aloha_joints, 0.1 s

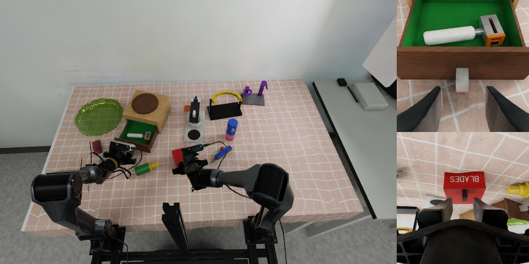R joints 62 96 -47 -64 32 100, 260 -21 86, 62 18 -76, -26 96 1, 34. L joints 3 93 -23 35 -31 -20, 343 247 57, 73 -25 -63, -32 -95 1, 39. Camera -158 -44 950, 55 -3 -83, -6 -100 0
[0.047, 1.620, -0.395, 0.608, -0.540, -0.350, 0.39, 1.088, 1.668, -0.827, -1.113, 0.560, 1.744, 0.33]

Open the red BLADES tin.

[0.052, 1.605, -0.384, 0.611, -0.518, -0.357, 0.39, 1.088, 1.668, -0.827, -1.113, 0.560, 1.744, 0.34]
